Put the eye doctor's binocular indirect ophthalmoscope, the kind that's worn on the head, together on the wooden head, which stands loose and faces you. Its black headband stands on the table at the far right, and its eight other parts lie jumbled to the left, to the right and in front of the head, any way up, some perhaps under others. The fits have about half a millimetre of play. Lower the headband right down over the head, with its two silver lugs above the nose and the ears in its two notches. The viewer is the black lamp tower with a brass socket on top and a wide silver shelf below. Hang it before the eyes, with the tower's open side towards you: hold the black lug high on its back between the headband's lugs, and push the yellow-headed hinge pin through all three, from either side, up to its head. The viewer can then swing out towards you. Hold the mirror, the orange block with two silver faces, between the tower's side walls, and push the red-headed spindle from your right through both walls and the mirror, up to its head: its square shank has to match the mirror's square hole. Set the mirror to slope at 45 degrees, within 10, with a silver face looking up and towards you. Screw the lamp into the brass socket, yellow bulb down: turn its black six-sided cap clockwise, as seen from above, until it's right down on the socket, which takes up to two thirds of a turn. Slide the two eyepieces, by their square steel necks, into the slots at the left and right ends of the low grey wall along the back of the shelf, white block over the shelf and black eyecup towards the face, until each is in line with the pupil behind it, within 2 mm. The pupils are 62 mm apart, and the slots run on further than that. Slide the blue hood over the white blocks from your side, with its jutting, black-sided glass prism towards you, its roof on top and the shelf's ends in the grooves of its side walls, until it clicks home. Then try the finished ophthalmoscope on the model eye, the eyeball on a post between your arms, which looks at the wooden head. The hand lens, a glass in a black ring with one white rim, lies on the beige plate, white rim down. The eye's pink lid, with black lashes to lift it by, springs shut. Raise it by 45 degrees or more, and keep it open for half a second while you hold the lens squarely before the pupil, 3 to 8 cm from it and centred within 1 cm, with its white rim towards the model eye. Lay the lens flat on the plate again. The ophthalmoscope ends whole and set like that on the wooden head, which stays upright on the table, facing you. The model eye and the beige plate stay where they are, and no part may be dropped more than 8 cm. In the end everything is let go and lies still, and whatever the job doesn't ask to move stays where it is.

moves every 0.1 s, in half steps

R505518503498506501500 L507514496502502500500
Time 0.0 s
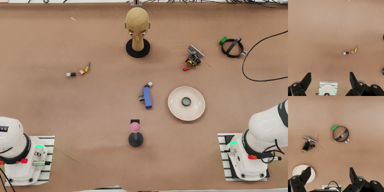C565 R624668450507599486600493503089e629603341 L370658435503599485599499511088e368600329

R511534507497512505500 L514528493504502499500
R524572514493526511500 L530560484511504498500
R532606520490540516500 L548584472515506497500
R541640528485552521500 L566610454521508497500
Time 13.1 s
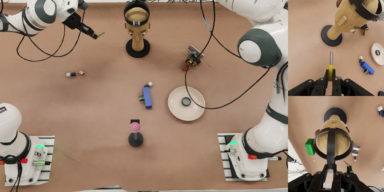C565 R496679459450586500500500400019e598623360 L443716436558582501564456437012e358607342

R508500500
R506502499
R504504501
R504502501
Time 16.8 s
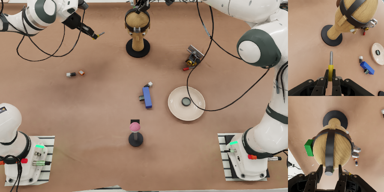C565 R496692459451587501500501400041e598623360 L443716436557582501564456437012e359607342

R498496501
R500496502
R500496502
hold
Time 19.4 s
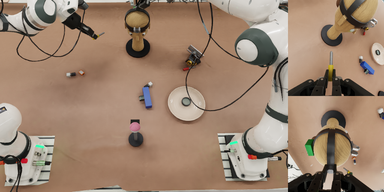C565 R497690459450587496500496400018e598625362 L443716436557582501564456437012e359607342

R498470501
R498470501
R498472501
R498472501
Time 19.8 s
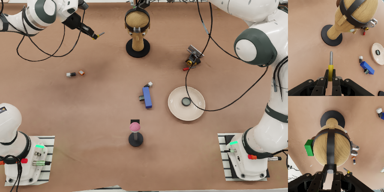C565 R497690459450587495500495400018e598626362 L443716436557582501564456437012e359607342

R498472501
R498472501
R498472501
R498472501
R498472501
R500476502
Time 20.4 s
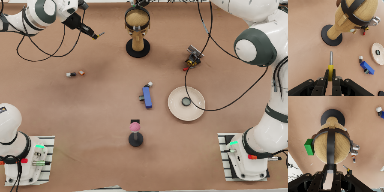C565 R496687460449586496500495400018e598626362 L443716436557582501564456437012e359607342

R504492501
R509510498
R511524498
R511528498
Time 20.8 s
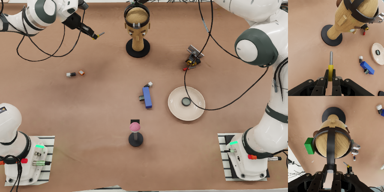C565 R495683459449586497500496400018e598625362 L443716436557582501564456437012e359607342

R511528498
R510522500
R508516500
R508508500
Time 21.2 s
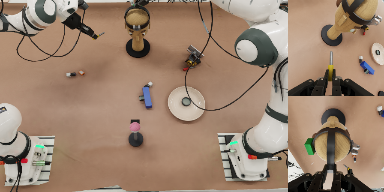C565 R496686459450586497499496400018e598625362 L443716436557582501564456437012e359607342

R506502499
R506500501
R504498501
R504498501
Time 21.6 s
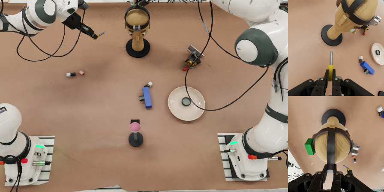C565 R496687459450587497500496400018e598625362 L443716436557582501564456437012e359607342

R504498501
R504498501
R504498501
R504498501
R504498501
R504498501
R504498501
R502496500
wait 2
R500496500
R501502496503500503490
R503508495507500504490
R501516494507502504490
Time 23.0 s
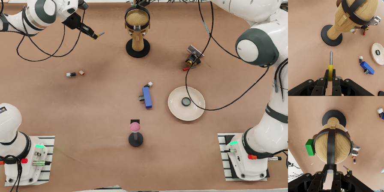C565 R497687459450587498501498400018e598624361 L443716436557582501564456437012e359607342

R501522496505502505490
R497526497503502505490
R495526497
R492520498
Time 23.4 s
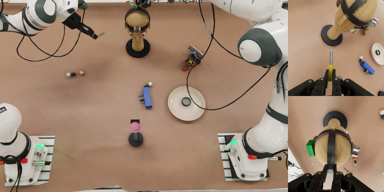C565 R497689459450587499501500400018e599623360 L443716436557582501564456437012e359607342

R492518498
R492518498501502504522
R492518498501502504522
R492518498499502504522
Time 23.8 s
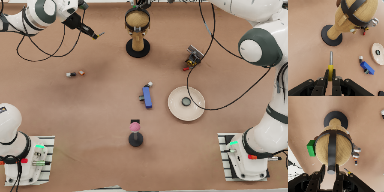C565 R498690460450587501500501400034e599622360 L443716436557582501564456437012e359607342

R491514494499502504512
R488504491
R487494493497500505500
R488490491497500505500
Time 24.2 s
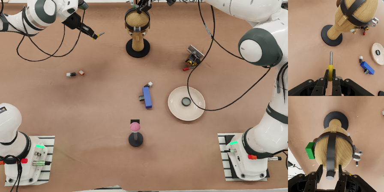C565 R497692459450586501499501400041e599622360 L443716436557582501564456437012e359607342

R491490494
R495494497
R499498498
hold
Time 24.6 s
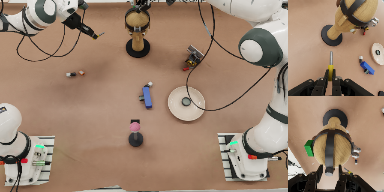C565 R496691459448586500499500400041e599622360 L443716436557582501564456437012e359607342

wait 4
R500496502496498499500
R499490504495498497500
R497488505493498496500
R493484511495498497500
